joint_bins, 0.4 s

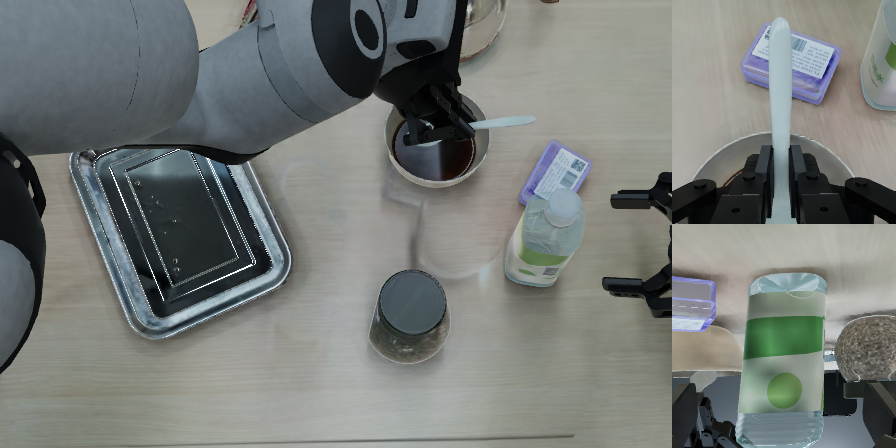R joints -3 27 -36 -136 66 92 -30, 384 -320 88, 19 89 -42, -97 22 3, 85. L joints -5 35 -29 -111 -39 147 59, 516 -169 99, -13 -60 -79, -98 18 3, 9. Camera 113 -34 893, 34 0 -94, -1 -100 0

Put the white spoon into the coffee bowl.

128 128 128 128 128 128 128 255 127 135 128 129 128 133 131 0
